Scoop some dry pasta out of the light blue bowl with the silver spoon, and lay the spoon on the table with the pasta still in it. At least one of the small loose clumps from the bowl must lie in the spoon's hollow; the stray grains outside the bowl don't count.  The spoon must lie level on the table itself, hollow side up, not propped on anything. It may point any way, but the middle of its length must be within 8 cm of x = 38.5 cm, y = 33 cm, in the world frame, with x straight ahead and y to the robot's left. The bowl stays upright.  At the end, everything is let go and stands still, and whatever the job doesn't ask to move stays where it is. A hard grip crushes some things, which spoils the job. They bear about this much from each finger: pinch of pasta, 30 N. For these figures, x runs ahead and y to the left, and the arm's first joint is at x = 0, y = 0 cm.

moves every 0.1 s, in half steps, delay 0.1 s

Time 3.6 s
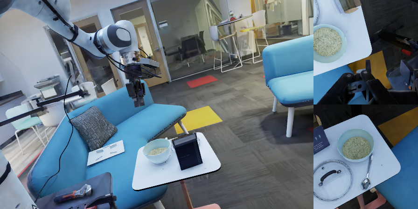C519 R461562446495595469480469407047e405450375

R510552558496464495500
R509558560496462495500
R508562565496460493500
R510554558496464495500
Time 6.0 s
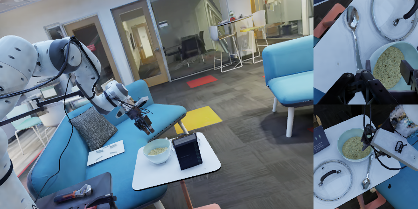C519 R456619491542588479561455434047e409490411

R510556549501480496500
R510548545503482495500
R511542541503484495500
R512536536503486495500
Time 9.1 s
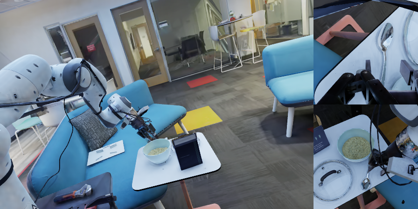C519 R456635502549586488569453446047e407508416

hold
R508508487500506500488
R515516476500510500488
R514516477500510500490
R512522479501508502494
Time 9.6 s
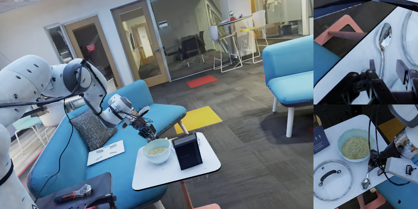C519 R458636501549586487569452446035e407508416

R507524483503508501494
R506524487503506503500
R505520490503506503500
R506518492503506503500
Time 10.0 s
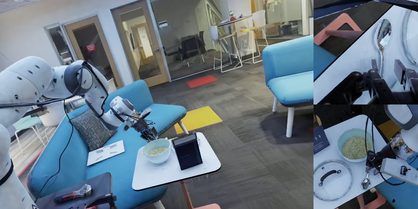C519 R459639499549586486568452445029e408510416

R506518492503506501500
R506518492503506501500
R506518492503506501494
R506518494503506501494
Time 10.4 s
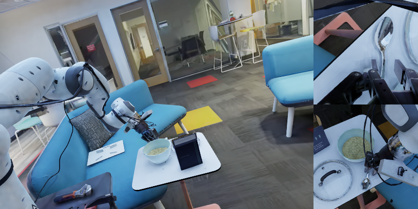C519 R460642498549586485568452445028e408511416

R505512496504506501500
R503508497504506501500
R503504497504504501500
hold
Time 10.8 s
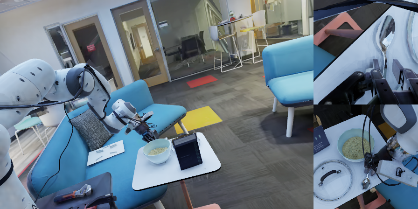C519 R461643497549586486568452445023e409513416

hold
R501502496
R501502496503506501500
R499502496
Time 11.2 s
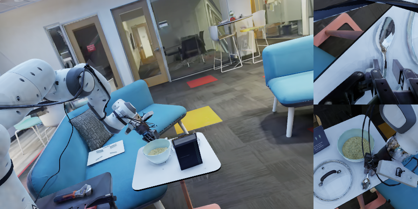C519 R461643498549586486568452444023e409513416

R499502496
R499500496
R499502496
R497502497
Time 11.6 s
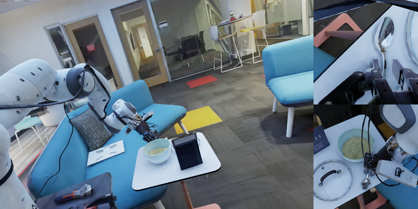C519 R461643497549586486567452444023e409513416

R497500497
R497500497
R497502497
R497502497
R497502497
R497502497
R497500497
R497500497
R497502497
R497502497
R497502497499500503494
R497502497499500503494
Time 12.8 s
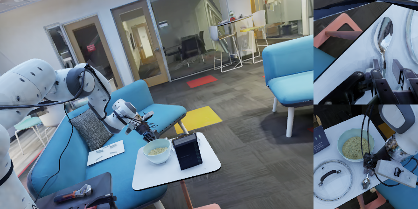C519 R461643497549586486567452443023e409513416

R497502497499500503491
R497502497
R497502499501500502493
hold
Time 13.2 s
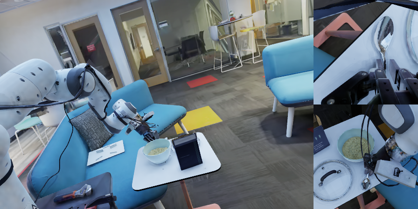C519 R461644497549586486567453443013e409513416

R499502498500500500487
R499502498500500500489
R499502498500500500492
R497500499500500500494
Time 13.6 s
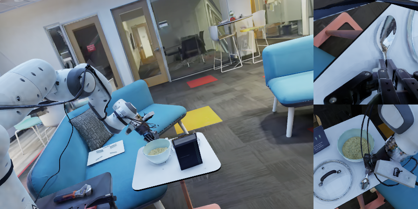C519 R461644497548586486567453442006e410513416

R497500499500500500495
R499502498500500500495
R500500500
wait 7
R493478504499506503495
R484456509497510505495
R469416508494524513495
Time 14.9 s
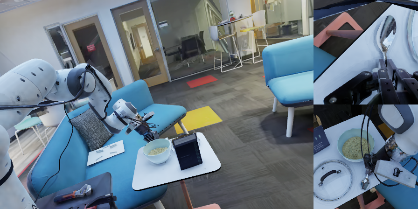C519 R461644498548587486567454442005e410512416

R454380500490536520495
R450366476487544525495
R452364455486546530495
R458386423487546531495
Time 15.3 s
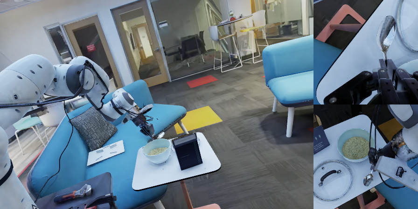C519 R456630499538590477559458431005e411507415

R466408400488546533495
R470434381489544531495
R472448374490542528495
R470458381491536524495
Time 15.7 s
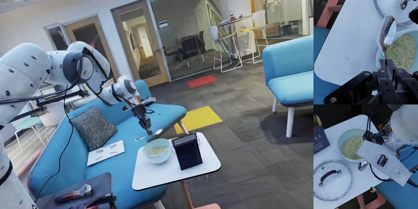C519 R454619489518593468549464420005e416497410

R468466393492530520495
R468472405494522514495
R468476420495518512495
R470480434497514509495
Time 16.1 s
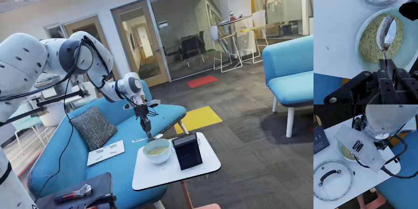C519 R453617476504593464540465415005e421489404

R475482447501512508495
R478484457500512506495
R481484462502510506495
R482484464502510506495
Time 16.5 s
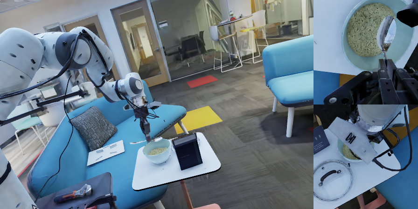C519 R452616470500593463537466414005e422486401

R483484466502508506495
R483484468502508506495
R483484474501508504495
R483484480501506504495
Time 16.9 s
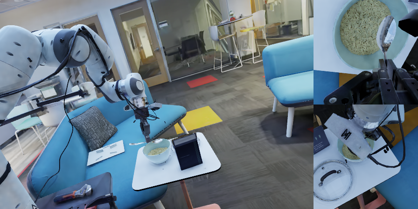C519 R452616467498593463536466413005e423484400

R482484485501506504495
R484484488
R484484488
R486484490
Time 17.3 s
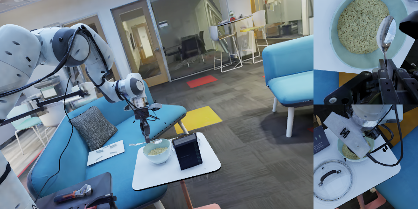C519 R452616466497593463535467412005e423483399

R486484490
R486484490
R486484490
R484484490
R489486491
R493490492
R496494493
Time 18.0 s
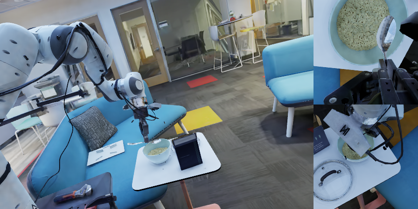C519 R450615465495593464534467412005e423481398

R496498495
R497498497
R497498497
hold
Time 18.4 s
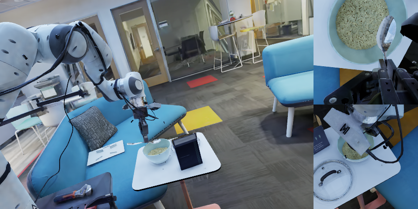C519 R450615465495593464534467412005e423481398

hold
hold
hold
hold
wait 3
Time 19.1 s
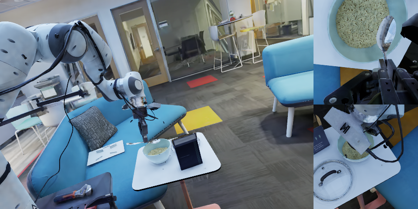C519 R450614465495593464534468412005e423480398

hold
hold
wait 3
R491498505502500514495
R482494508507502529495
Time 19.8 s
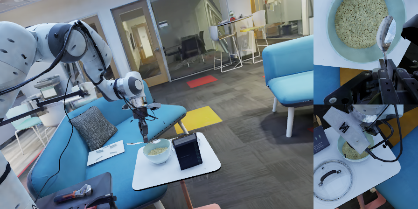C519 R449614464494593464533468411005e424480397

R480494509512502543495
R484492509515500552495
R488496508516498556495
R489500510515498558495
